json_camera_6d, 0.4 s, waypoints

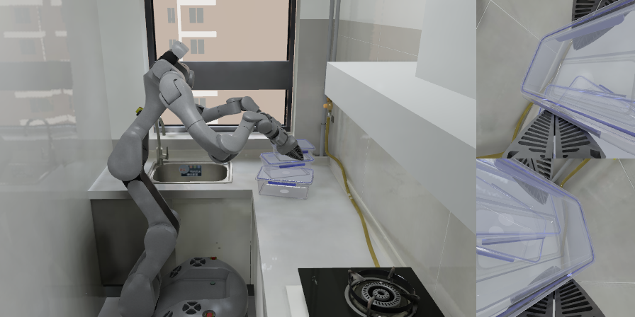R 317 -3 2099, 62 48 62, 75 -58 -31, 0. L 285 -64 2231, 73 66 15, -64 75 -20, 0. Base. Camera 978, 0 -94 -34
{"right": {"position": [0.317, -0.003, 2.099], "rotation": [-0.212, -0.657, 0.724, 0.754, -0.581, -0.306], "gripper": 0.000}, "left": {"position": [0.285, -0.064, 2.231], "rotation": [0.243, -0.050, -0.969, -0.635, 0.746, -0.198], "gripper": 0.000}, "base": [0.000, 0.000, 0.000]}

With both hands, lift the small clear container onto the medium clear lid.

{"right": {"position": [0.317, -0.031, 2.175], "rotation": [-0.292, -0.650, 0.702, 0.757, -0.606, -0.246], "gripper": 0.000}, "left": {"position": [0.271, -0.088, 2.304], "rotation": [0.318, -0.049, -0.947, -0.591, 0.771, -0.239], "gripper": 0.000}, "base": [0.000, 0.000, 0.000]}
